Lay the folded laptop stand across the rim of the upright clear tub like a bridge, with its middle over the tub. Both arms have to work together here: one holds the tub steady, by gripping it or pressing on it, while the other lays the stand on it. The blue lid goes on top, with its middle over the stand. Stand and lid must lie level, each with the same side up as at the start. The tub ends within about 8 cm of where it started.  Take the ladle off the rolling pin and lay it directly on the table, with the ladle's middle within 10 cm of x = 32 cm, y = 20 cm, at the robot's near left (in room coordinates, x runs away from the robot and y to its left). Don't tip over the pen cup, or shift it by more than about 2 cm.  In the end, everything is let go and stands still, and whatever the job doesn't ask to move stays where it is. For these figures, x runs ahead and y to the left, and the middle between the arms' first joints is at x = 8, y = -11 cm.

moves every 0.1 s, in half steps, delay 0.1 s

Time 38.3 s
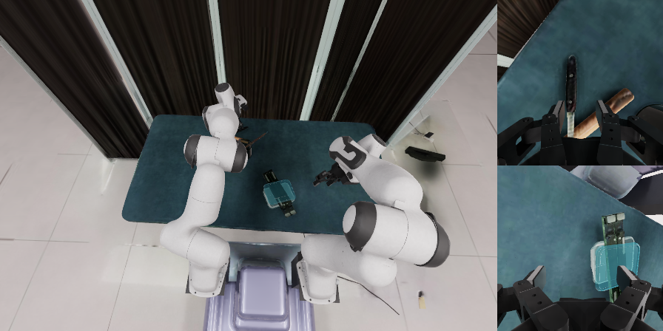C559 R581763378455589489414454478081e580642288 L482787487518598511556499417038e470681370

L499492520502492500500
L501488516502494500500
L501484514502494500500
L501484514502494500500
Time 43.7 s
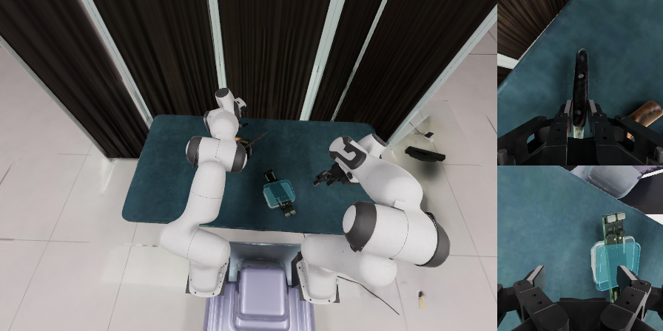C559 R581763378455589489414454478081e580642288 L481797493518597515559501419018e469690375

L436414406492500502490
L438430396492502502490
L441444391492504502490
L437448388492504502490
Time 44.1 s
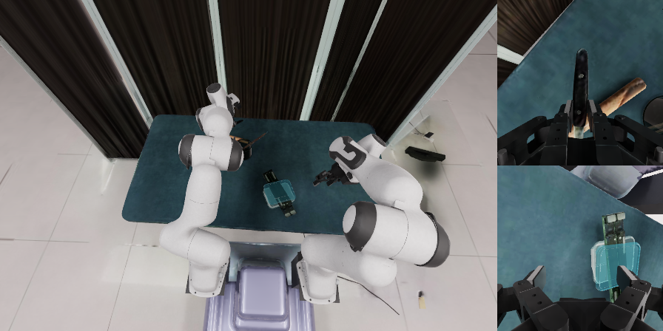C559 R581763378455589489414454478081e580642288 L473784488518597516561502421018e466678368

L448456403494504502490
L444450405
L442448405
L436444400
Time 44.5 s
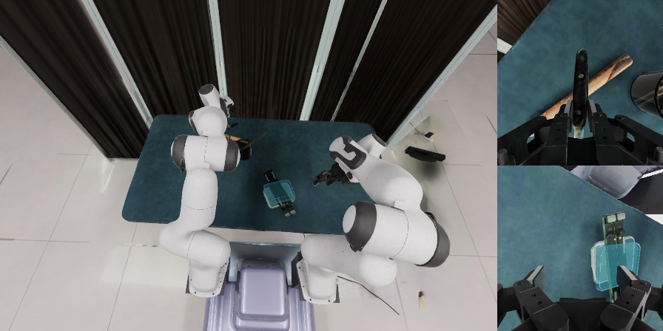C559 R581763378455589489414454478081e580642288 L466779477519597513560499420018e463668361

L447452413
L446452409
L446452405
L440450399
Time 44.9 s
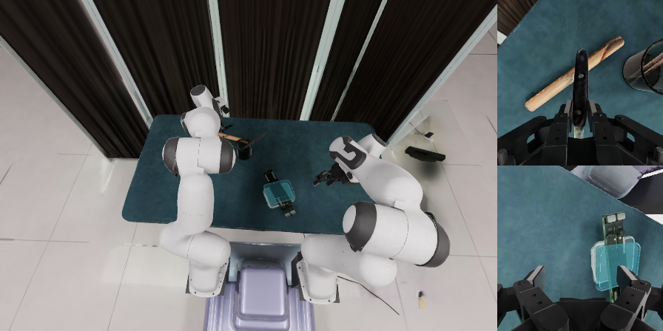C559 R581763378455589489414454478081e580642288 L458773469519597513560499420018e460661355

L451456411
L450458405
L452460399
L449460391
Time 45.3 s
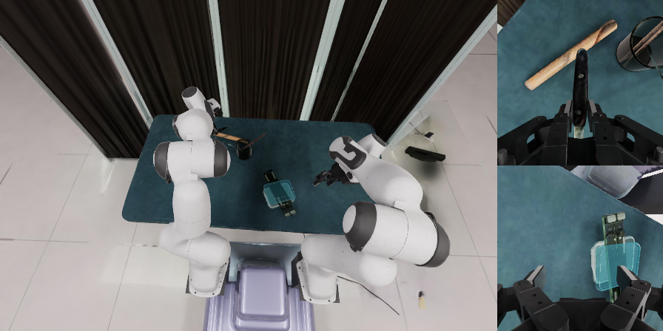C559 R581763378455589489414454478081e580642288 L451768461518597513560499420018e457655347

L458466404
L462468398
L463472392
L463476380
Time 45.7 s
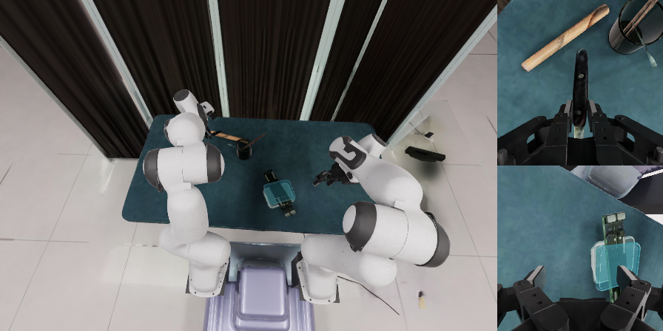C559 R581763378455589489414454478081e580642288 L444764451518598513560499420018e453650339

L470480396
L475486389498506500490
L481492383496508498490
L482500375494510496490
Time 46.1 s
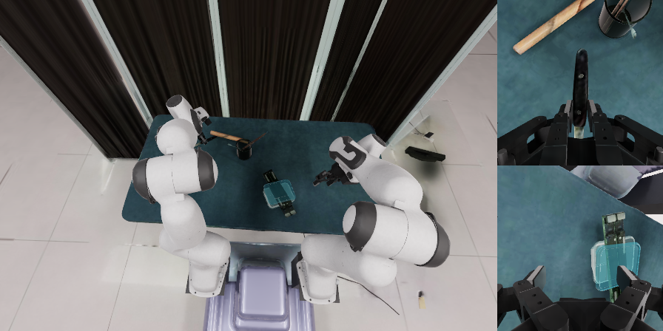C559 R581763378455589489414454478081e580642288 L439762440518598512560499420018e449646330

L488500393496510496490
L495506388492512494490
L503512384490514495490
L508520373488516493490
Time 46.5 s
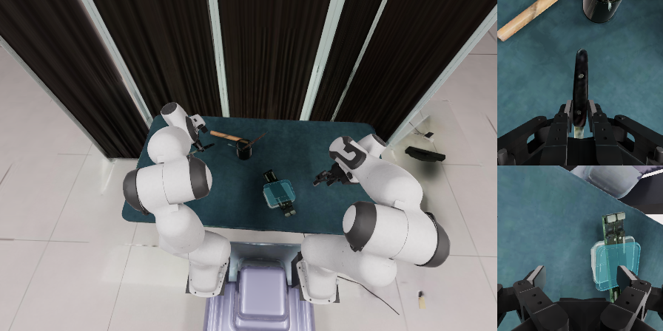C559 R581763378455589489414454478081e580642288 L437763431519598510558497418018e447644323

L509516389488514495490
L513522389488514493490
L519528389488516493490
L525536380488516493490
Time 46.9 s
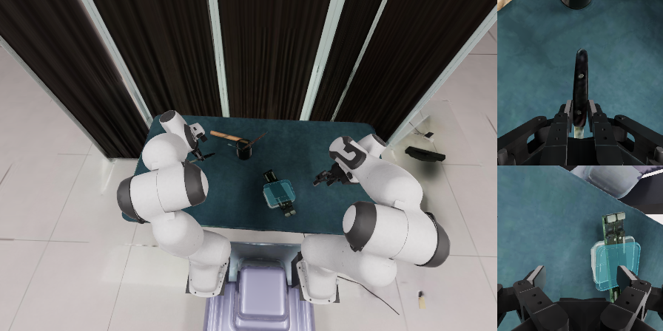C559 R581763378455589489414454478081e580642288 L438767418522597504553491415018e445643317

L522528396490514495490
L524532396490514495490
L528534398490514495490
L532540392490514493490
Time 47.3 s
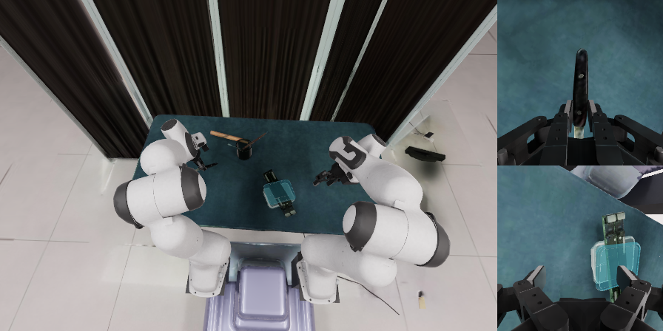C559 R581763378455589489414454478081e580642288 L441772407525597497548485413018e444643314

L526532406492512494490
L530534406492512494490
L532538406492514494490
L536544400492514494490
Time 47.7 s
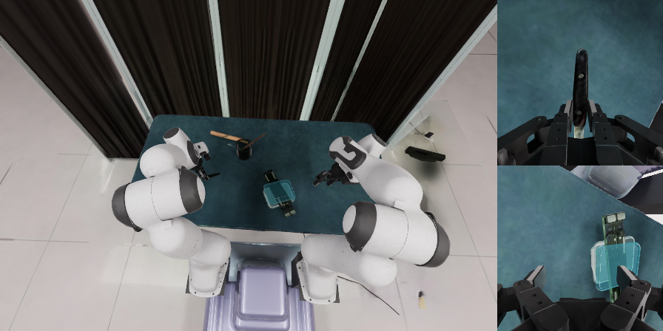C559 R581763378455589489414454478081e580642288 L444778396527596491543479412018e444642312

L533536414494512494490
L535540416494512494490
L539544415494514492490
L543552411494514492490
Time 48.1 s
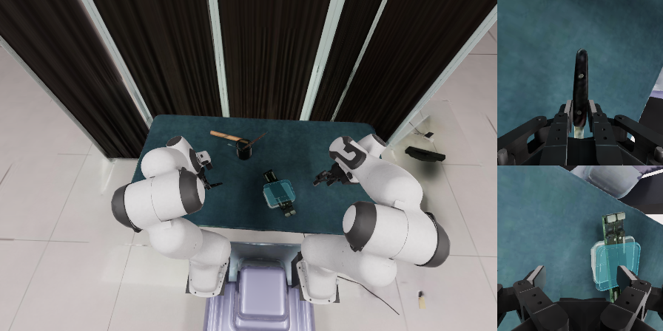C559 R581763378455589489414454478081e580642288 L446784386528595485538474411018e444642312

L536542428496512494490
L528550440496508496490
L521552453498506496490
L518556459498506498490
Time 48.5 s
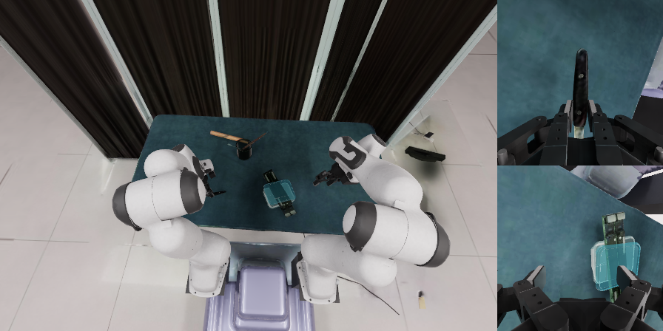C559 R581763378455589489414454478081e580642288 L450790379530594482534472410018e444643313

L514554461496506500490
L510550467
L508542473
L509536477
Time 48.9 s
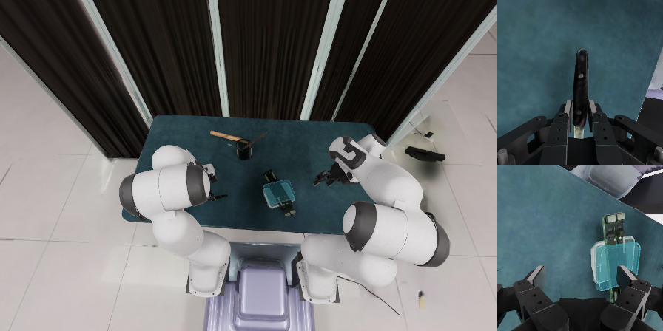C559 R581763378455589489414454478081e580642288 L451796376530593481533471410018e446643319

L509532479
L509528481
L507528484
L507526486
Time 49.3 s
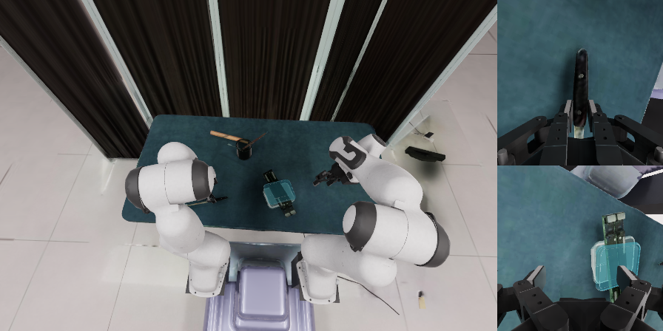C559 R581763378455589489414454478081e580642288 L451800375530593481533471410018e448644324

L507522486
L507516488
L507510488
L507508488
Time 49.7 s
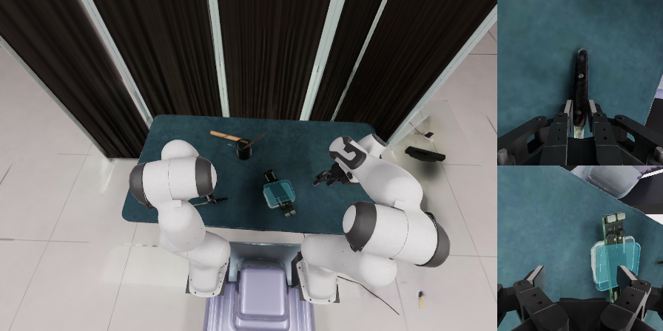C559 R581763378455589489414454478081e580642288 L451802375530593481533471410018e449645326

L509506485
L509506485
L509504485
L505504488
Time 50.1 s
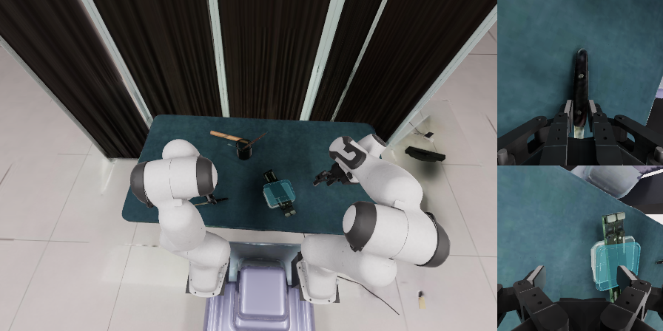C559 R581763378455589489414454478081e580642288 L452803375530593480532471410018e450645327

L503502488
L501502490
L500502492
L500500492
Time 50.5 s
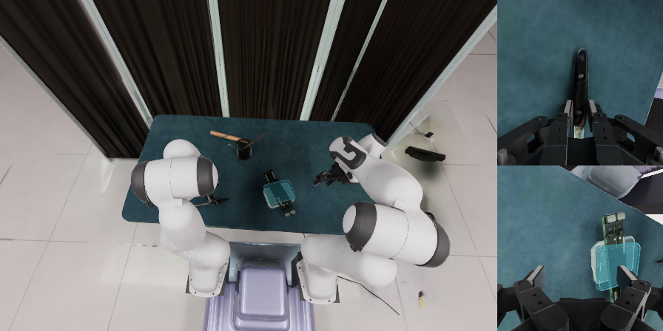C559 R581763378455589489414454478081e580642288 L452803374530593480532470410018e450645327

L500500492500500500514
L500498492500500500508
L500496492500500500523
L500494498502500500515
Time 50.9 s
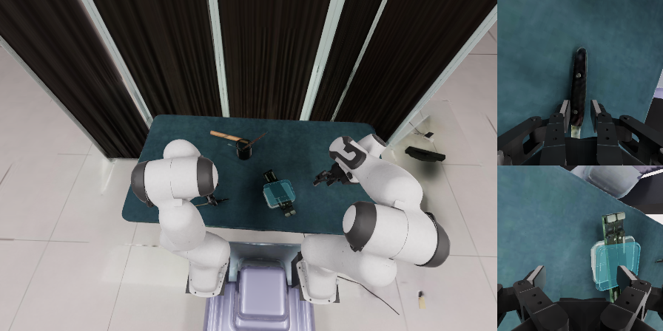C559 R581763378455589489414454478081e580642288 L453803373530593479532470410027e450645327

L498488504502500500514
L498484508
L499466510
L499450510
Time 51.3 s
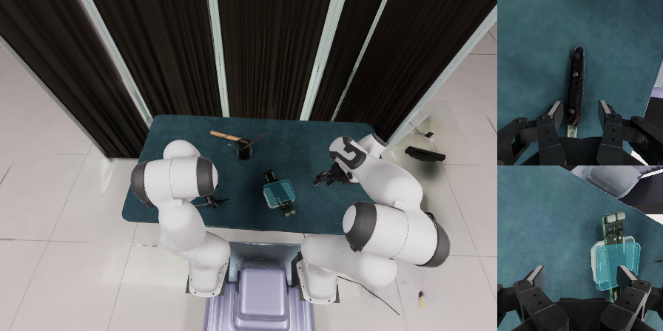C559 R581763378455589489414454478081e580642288 L453803372530593479532470410043e450645327

L499428510502498498505
L500412508502496496505
L501390510502494494518
L499374512502494496515
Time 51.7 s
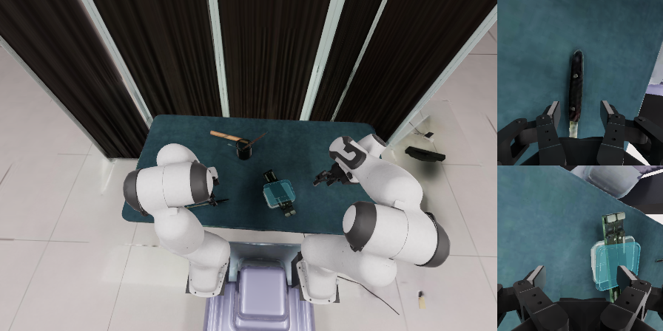C559 R581763378455589489414454478081e580642288 L453797374528594479530471409049e447644319

L497364512502494496526
L497360514500494498517
L495376514500494500522
L491394513500496502515
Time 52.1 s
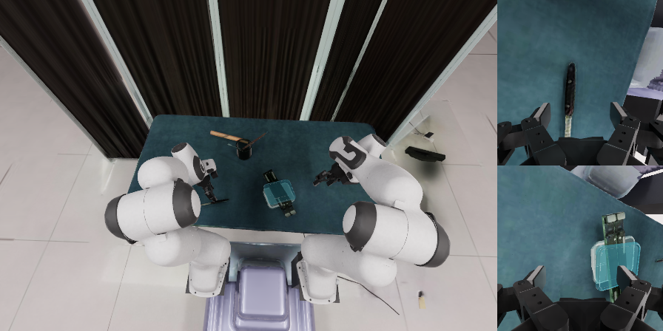C559 R581763378455589489414454478081e580642288 L454782376531593480530470409074e442642303

L486428505498496502506
L482454499496496504500
L480472497496496504500
L480480495496496504500
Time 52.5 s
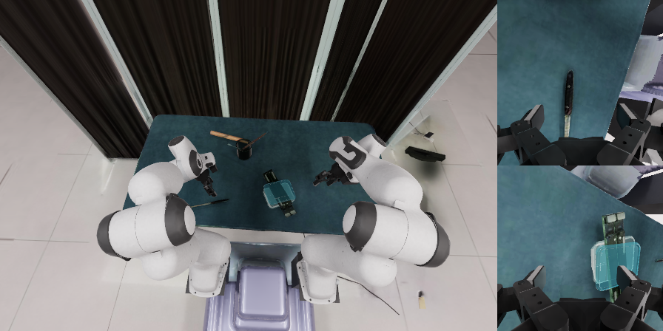C559 R581763378455589489414454478081e580642288 L455773378532593481530471409085e440643294

L480482497496496506500
L480482497496496506500
L484482499496498504500
L490484501
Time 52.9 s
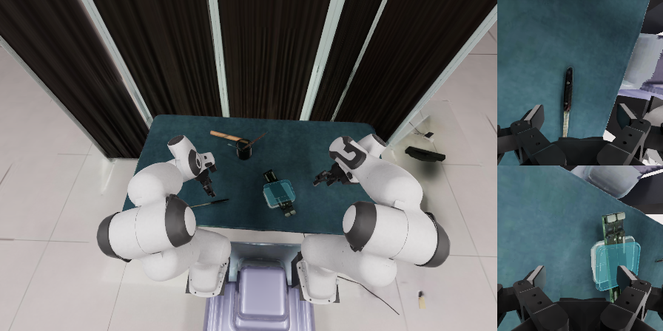C559 R581763378455589489414454478081e580642288 L454772377531593480531471410085e440643293

L494490500
hold
hold
L502504500
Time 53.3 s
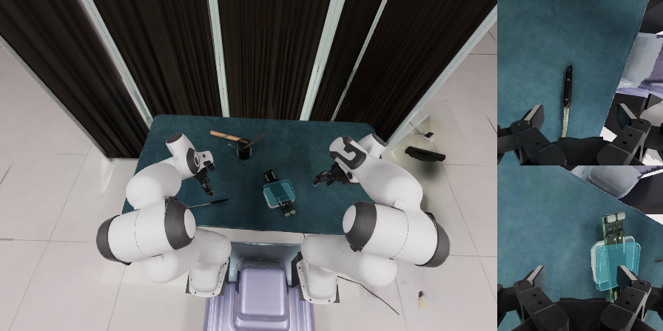C559 R581763378455589489414454478081e580642288 L452770377530593480532470410085e440643291

L502504500
L502504500
L502504500
L502504500
L502504500
L502504500
L502504500
L502504500
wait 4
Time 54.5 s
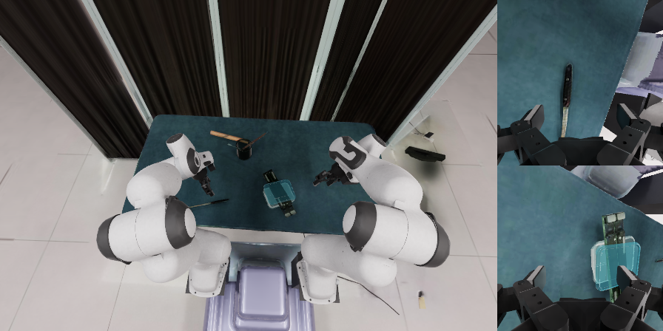C559 R581763378455589489414454478081e580642288 L452770377530593479532470410085e440643292

hold
hold
hold
hold
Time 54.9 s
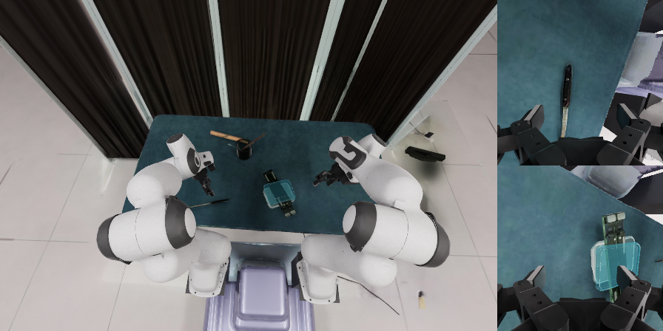C559 R581763378455589489414454478081e580642288 L453770377530593479532470410085e440643292

hold
hold
hold
hold
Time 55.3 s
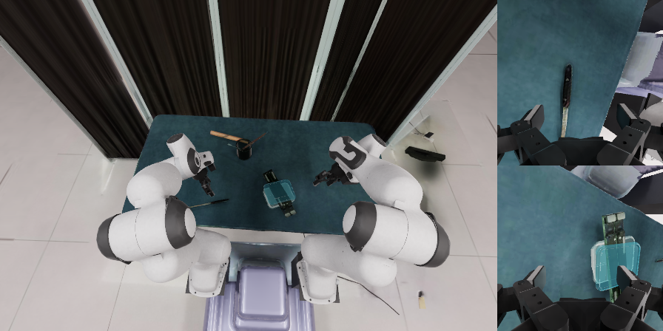C559 R581763378455589489414454478081e580642288 L453770377530593479531470410085e440643292

hold
hold
hold
hold
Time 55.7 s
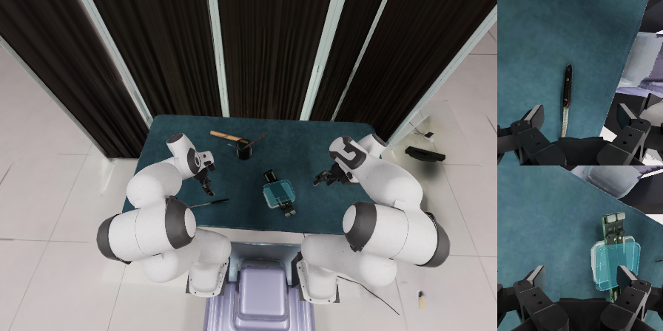C559 R581763378455589489414454478081e580642288 L453770377530593479532470410085e440643292

done
